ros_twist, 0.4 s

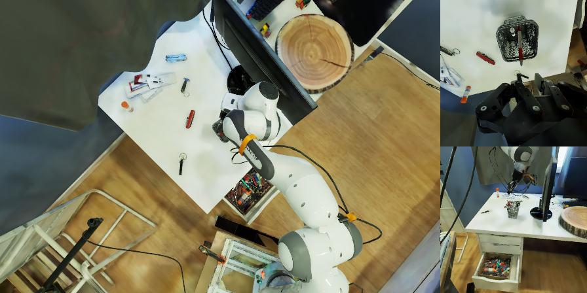R 492 422 219, -33 30 -90, -68 -73 1, 33. Camera 298 366 1474, 10 4 -99, 35 -94 0

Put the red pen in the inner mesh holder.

twist: {linear: {x: 0.000, y: 0.000, z: 0.000}, angular: {x: 0.00, y: 0.00, z: 0.00}}
gripper: {position: 0.033}
